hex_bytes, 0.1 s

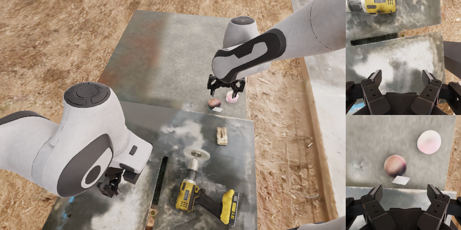R 208 690 624, 0 100 0, 99 0 -13, 76. L -134 586 229, 0 100 -2, -36 -2 -93, 70. Camera 782, 0 80 60, 100 0 0

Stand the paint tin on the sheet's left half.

8117F28198028007F21B274A8357F18087FD8072C9
